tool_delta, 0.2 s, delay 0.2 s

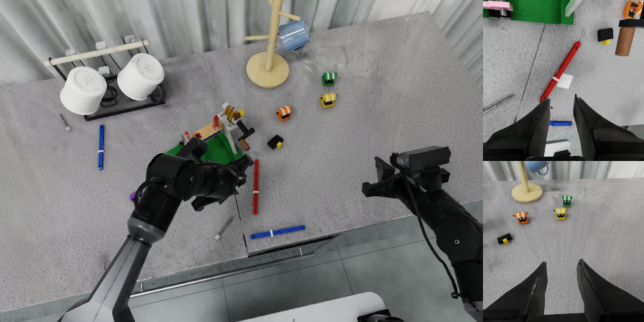R 291 581 250, -17 57 81, 98 0 20, 32. L -16 641 223, 42 87 25, 71 -49 51, 24. Camera 759, -1 92 40, 100 1 0

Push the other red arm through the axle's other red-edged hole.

R500500500500500500501 L476491529519516539501
